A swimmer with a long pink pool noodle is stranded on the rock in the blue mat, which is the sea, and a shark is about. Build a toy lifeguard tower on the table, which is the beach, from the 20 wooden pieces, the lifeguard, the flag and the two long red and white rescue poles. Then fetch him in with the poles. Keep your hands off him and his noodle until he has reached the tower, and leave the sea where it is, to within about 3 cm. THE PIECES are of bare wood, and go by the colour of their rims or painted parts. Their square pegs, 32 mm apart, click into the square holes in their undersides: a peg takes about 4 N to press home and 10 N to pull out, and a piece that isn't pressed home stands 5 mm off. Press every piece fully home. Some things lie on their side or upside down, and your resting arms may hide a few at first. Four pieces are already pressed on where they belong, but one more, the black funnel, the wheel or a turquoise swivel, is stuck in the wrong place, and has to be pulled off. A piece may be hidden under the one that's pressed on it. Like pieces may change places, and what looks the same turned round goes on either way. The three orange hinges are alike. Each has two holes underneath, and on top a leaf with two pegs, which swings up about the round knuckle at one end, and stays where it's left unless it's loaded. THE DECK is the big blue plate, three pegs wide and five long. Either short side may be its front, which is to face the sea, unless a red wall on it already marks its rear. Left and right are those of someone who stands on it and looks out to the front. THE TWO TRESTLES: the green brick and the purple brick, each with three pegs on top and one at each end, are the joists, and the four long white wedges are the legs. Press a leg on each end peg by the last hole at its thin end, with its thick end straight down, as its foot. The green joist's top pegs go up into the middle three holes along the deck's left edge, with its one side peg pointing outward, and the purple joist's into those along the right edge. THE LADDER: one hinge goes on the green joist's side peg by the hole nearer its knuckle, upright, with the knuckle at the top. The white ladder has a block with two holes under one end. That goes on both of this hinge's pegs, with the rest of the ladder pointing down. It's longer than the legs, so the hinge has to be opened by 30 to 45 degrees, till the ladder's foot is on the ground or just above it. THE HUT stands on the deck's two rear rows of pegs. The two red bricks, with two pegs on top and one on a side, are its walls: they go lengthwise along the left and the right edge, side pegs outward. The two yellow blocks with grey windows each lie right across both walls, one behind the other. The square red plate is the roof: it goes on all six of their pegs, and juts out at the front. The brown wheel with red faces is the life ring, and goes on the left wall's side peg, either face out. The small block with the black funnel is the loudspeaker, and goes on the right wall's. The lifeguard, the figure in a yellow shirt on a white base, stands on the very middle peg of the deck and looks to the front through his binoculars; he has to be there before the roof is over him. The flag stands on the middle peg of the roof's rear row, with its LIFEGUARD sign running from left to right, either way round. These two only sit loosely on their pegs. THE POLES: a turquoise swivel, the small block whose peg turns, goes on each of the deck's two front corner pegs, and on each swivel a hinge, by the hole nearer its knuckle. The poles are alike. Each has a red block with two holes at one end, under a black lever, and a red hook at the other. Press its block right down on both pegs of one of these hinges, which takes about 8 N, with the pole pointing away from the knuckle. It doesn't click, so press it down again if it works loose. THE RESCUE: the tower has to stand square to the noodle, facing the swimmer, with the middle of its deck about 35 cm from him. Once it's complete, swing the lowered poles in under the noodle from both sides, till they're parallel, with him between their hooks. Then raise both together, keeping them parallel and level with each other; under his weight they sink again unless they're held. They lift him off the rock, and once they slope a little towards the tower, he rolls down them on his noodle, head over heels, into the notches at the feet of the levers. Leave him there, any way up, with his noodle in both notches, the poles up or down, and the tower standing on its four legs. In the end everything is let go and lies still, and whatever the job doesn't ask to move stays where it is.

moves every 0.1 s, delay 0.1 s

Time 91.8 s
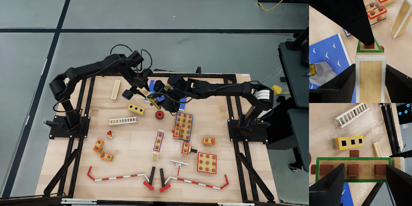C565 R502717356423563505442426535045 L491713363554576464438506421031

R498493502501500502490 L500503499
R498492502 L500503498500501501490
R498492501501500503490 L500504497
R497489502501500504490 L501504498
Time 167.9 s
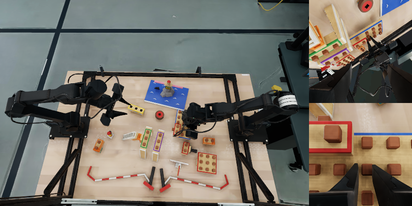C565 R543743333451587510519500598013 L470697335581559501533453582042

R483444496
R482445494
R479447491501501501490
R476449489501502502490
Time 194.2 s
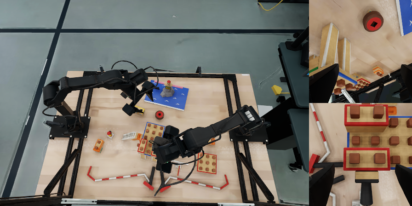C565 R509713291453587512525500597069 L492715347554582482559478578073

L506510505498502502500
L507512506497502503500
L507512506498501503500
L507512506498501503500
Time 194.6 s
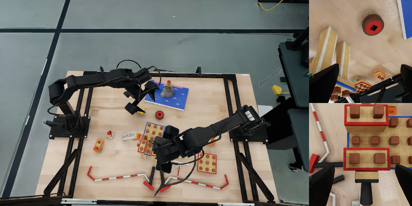C565 R509713291453587512525500597069 L495718349552583479561482577073

L507512506498501503500
L507512506497501502500
L505508503
L504508503499501502500
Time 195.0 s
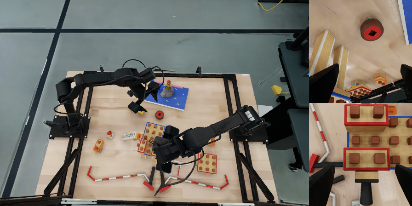C565 R509713291453587512525500597069 L497723351548584475562487577073

L505511504499501502500
L505513506498501502500
L505514506497501502500
L505512505498501502500
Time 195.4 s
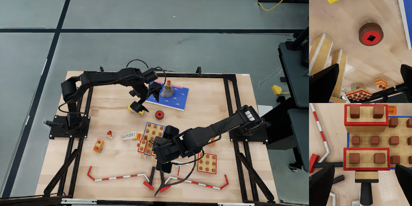C565 R509713291453587512525500597069 L499727353546585473564490577073

L505511504498501502500
L504509504
L503509503498501501500
L502507502
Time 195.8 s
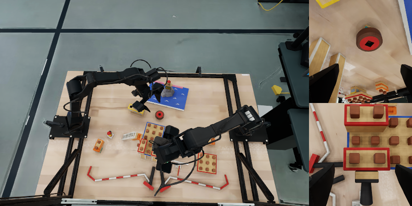C565 R509713291453587512525500597069 L501731354544585470565493576073

L503506501
L503506501500500501500
L503507500
L502506500499500501500
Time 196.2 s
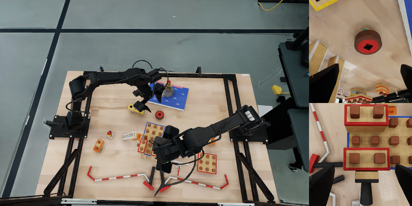C565 R509713291453587512525500597069 L502734355543585469565494576073

L502506500
L502505500
L502505500
L502505500
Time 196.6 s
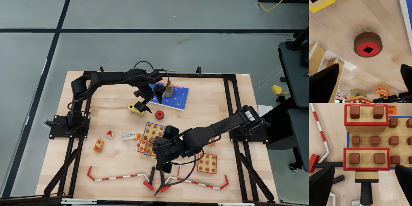C565 R509713291453587512525500597069 L503736355542585468565495575073

L502505500499501501500
L502506500
L502505500
L501505500
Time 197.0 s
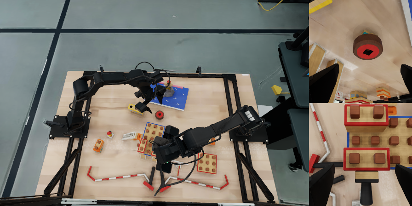C565 R509713291453587512525500597069 L503738355541585467566497575073

L501505500
L502506500
L502504500
L501503500
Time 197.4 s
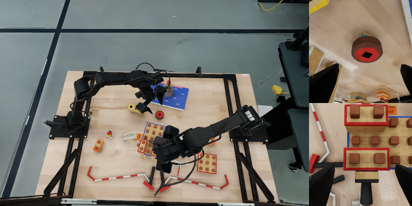C565 R509713291453587512525500597069 L504739355541585467566497575073

L500501500
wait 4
L502505498
L503510497499500501500
L503513496
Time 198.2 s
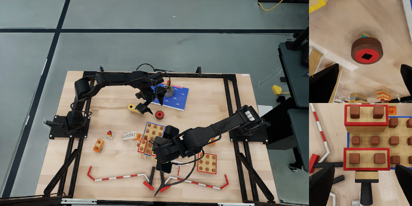C565 R509713291453587512525500597069 L505742354541585467566497575073

L502507498
L502506498
L502508497
L503509497
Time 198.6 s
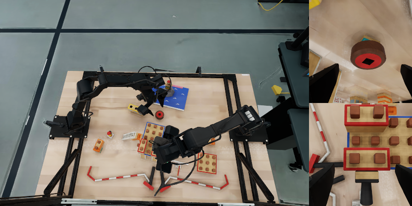C565 R509713291453587512525500597069 L505744353541585467566498575073

L503508497
L503507497
L502506498
L501505498
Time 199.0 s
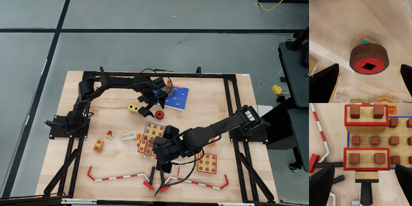C565 R509713291453587512525500597069 L507747352540585467566498575073

L501505499
L502505499
L502505498
L502504498
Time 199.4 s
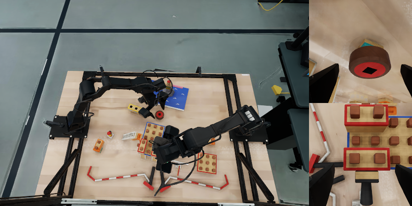C565 R509713291453587512525500597069 L507749351540585467566498575073

L502504498
L501505499
L501503499
L501503499
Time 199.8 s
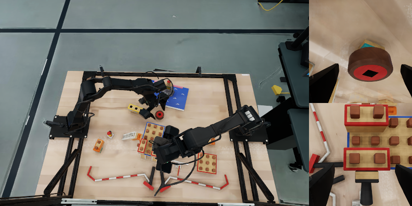C565 R509713291453587512525500597069 L508751351540585467566498575073

L502503499
L502504499
L502504498
L502504498
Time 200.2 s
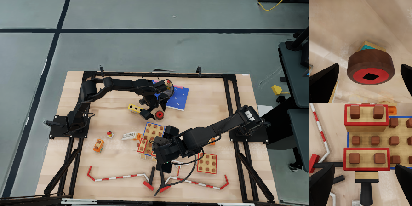C565 R509713291453587512525500597069 L508752350540585467566498575073

L501503499500500500460
L500501501500500500460
L500500500500500500460
L500500500500500500460
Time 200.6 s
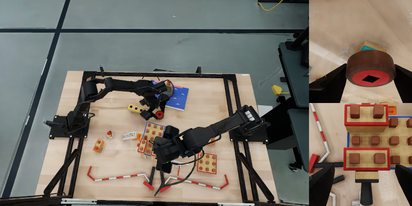C565 R509713291453587512525500597069 L509753350541585467566498575051

L500500500500500500460
L500500500500500500460
L500500500
hold
hold
L500500500
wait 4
R502495504502500500484 L499498501
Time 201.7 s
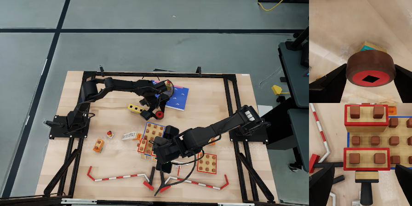C565 R509713291453587512525500597069 L509753350541585467566498575051

R504492508504500500484 L497496502
R504489510505500500491 L497494503
R504490510504500500500 L498494502
R504490510504501500500 L498495502
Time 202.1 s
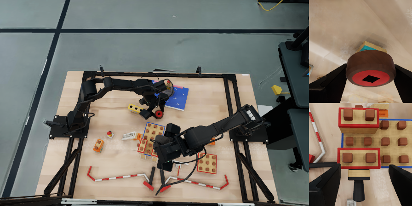C565 R510710294453586517525495597054 L508752351540585467566498575051

R505491510505501500500 L498496502
R505490511505500500500 L499495501
R505490510505500500500 L499495501
R505489511505500500500 L499496501
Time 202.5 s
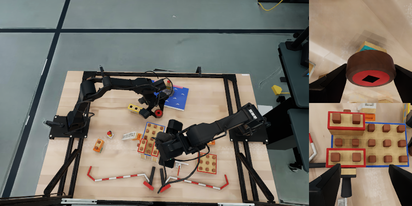C565 R512706298453585522525489596054 L507750351540585467566498575051

R505490511505501500500 L499496501
R503493507503500500500 L499496502
R504493507504500500500 L499496502
R506492509505500499500 L499495502
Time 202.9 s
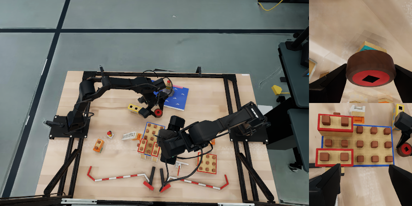C565 R514703302453584528526483595054 L507749352540585467566498575051

R506490512505501500500 L498495502
R506490511505500500500 L498495502
R506492511505500500500 L498495502
R507492511505500499500 L498494501
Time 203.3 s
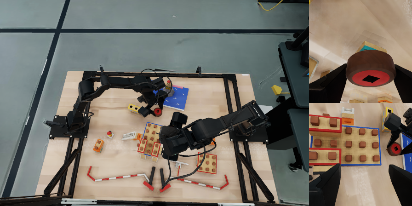C565 R516699306453582533526477594054 L506747352540585467566498575051

R507491512505501499500 L499494502
R505493508504500500500 L499496502
R505494508504500500500 L498494503
R506496511505500499500 L496490503
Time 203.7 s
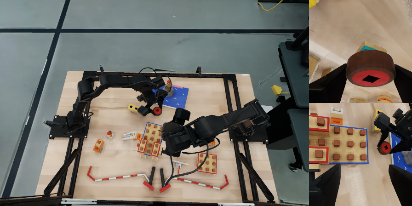C565 R518696310454580539527471592054 L505746353540585467566498575051

R507495512506501499500 L496488503
R508495513506500499500 L496488504
R509495513506500499500 L496489504
R508495512506500499500 L495489504
